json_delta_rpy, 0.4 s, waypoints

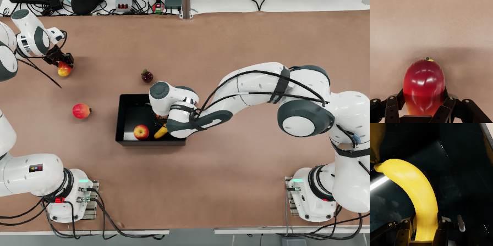R 280 105 23, 0 -1 -100, -48 -88 0, 37. L 621 669 24, 0 0 -100, 3 -100 0, 64. Camera -81 14 1040, 34 1 -94, -1 -100 -1

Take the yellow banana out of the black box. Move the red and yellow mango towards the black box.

{"right": {"position": {"x": -2.7, "y": -2.8, "z": 12.0}, "rotation": {"roll": -0.2, "pitch": 0.5, "yaw": 0.0}, "grip": 0.00}, "left": {"position": {"x": -1.6, "y": -1.6, "z": 18.1}, "rotation": {"roll": 0.0, "pitch": 0.1, "yaw": 0.0}, "grip": 0.28}}
